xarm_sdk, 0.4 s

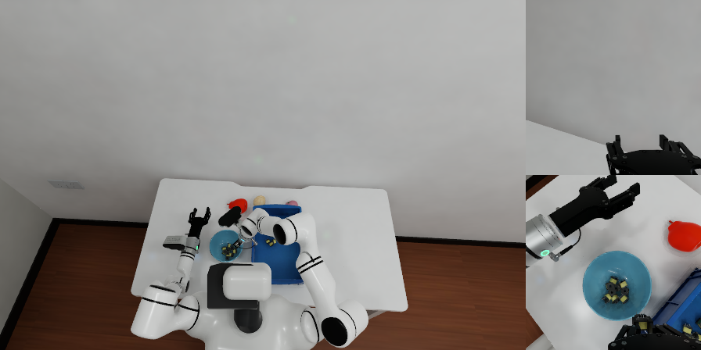R 338 85 157, 12 20 -97, 77 -64 -3, 14. L 473 277 153, 100 -7 -6, -4 -93 36, 62. Camera -112 -36 1417, 53 4 -84, 8 -100 1
right.set_servo_cartesian([338.2, 84.6, 156.9, -178.0, -13.4, 49.5])
right.set_gripper_position(194)
left.set_servo_cartesian([473.2, 277.3, 153.3, 99.5, -68.4, 77.4])
left.set_gripper_position(850)

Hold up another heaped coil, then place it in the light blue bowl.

right.set_servo_cartesian([323.3, 111.5, 103.0, -179.2, -15.6, 61.4])
right.set_gripper_position(0)
